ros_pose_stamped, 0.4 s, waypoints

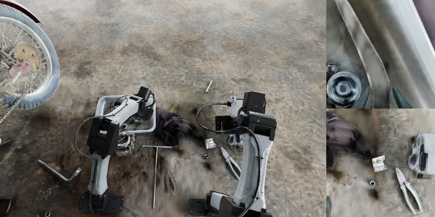R 270 -289 314, 45 3 -89, 3 -100 -2, 98. L 460 84 49, 26 -12 -96, -39 -92 1, 19. Camera -89 -40 972, 55 3 -84, 4 -100 -1
right_pose: {position: {x: 0.2696, y: -0.2890, z: 0.3138}, orientation: {x: -0.973, y: -0.014, z: -0.232, w: 0.012}}
right_gripper: {position: 0.0982}
left_pose: {position: {x: 0.4604, y: 0.0843, z: 0.0491}, orientation: {x: 0.970, y: -0.195, z: 0.142, w: 0.031}}
left_gripper: {position: 0.0186}

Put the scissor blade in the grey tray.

right_pose: {position: {x: 0.2697, y: -0.2890, z: 0.3139}, orientation: {x: -0.972, y: -0.014, z: -0.232, w: 0.012}}
left_pose: {position: {x: 0.4505, y: 0.0847, z: 0.0217}, orientation: {x: 0.973, y: -0.199, z: 0.112, w: 0.027}}
left_gripper: {position: 0.0000}
